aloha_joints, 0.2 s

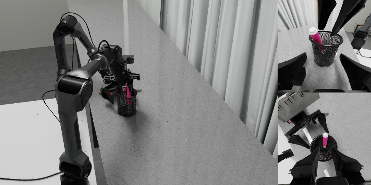R joints 53 93 -86 -3 67 -17, 246 -3 122, 24 24 -94, 91 -39 13, 34. L joints -19 92 -28 67 -60 -30, 239 39 53, 26 -93 -28, -96 -27 0, 99. Camera 26 -1061 808, 21 81 -55, 97 -26 0
[-0.337, 1.598, -0.489, 1.173, -1.051, -0.532, 0.99, 0.927, 1.621, -1.501, -0.058, 1.171, -0.295, 0.34]

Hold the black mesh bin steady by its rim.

[-0.457, 1.690, -0.478, 0.924, -1.060, -0.371, 1.00, 0.923, 1.639, -1.478, -0.055, 1.130, -0.304, 0.33]
